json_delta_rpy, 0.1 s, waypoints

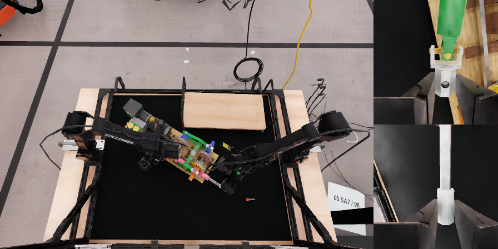R -141 -141 60, -43 46 -78, 67 -41 -62, 15. L -2 142 51, 17 -1 -99, 70 -71 12, 17. Camera -297 6 1043, 41 1 -91, 1 -100 -1

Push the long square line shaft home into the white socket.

{"right": {"position": {"x": 2.0, "y": 4.2, "z": 0.7}, "rotation": {"roll": -5.1, "pitch": -7.7, "yaw": 0.3}, "grip": 0.00}, "left": {"position": {"x": 9.8, "y": -8.1, "z": 5.3}, "rotation": {"roll": -1.9, "pitch": 1.0, "yaw": 5.4}, "grip": 0.03}}
